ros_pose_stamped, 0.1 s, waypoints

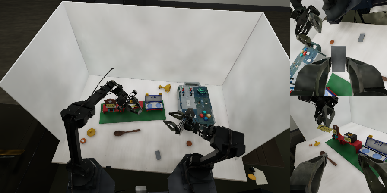R 261 -169 221, 54 82 -20, 79 -57 -23, 65. L 307 -2 238, -51 -69 -52, -43 72 -54, 27. Camera -167 -8 1059, 57 -4 -82, -6 -100 1
right_pose: {position: {x: 0.2609, y: -0.1693, z: 0.2206}, orientation: {x: -0.719, y: -0.284, z: -0.517, w: 0.366}}
right_gripper: {position: 0.0649}
left_pose: {position: {x: 0.3074, y: -0.0016, z: 0.2380}, orientation: {x: 0.108, y: -0.864, z: 0.356, w: 0.339}}
left_gripper: {position: 0.0275}

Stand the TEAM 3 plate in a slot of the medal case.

right_pose: {position: {x: 0.2602, y: -0.1693, z: 0.2200}, orientation: {x: -0.721, y: -0.281, z: -0.517, w: 0.365}}
right_gripper: {position: 0.0660}
left_pose: {position: {x: 0.3087, y: -0.0018, z: 0.2394}, orientation: {x: 0.110, y: -0.867, z: 0.355, w: 0.332}}
left_gripper: {position: 0.0003}
